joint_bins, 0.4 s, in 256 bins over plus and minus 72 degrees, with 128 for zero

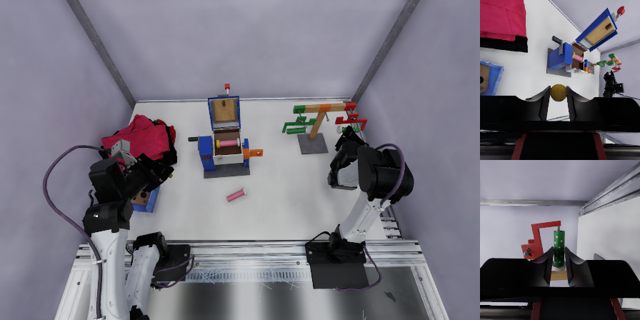R joints -8 110 31 74 30 90, 441 -421 136, 79 -61 -6, -7 2 -100, 23. L joints 11 35 44 -41 25 -30, 222 258 237, 84 -27 -47, 10 -78 62, 34. Camera -114 14 860, 51 1 -86, -1 -100 -2

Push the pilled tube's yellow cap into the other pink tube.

128 128 128 128 127 128 110 128 128 128 128 128 128 0
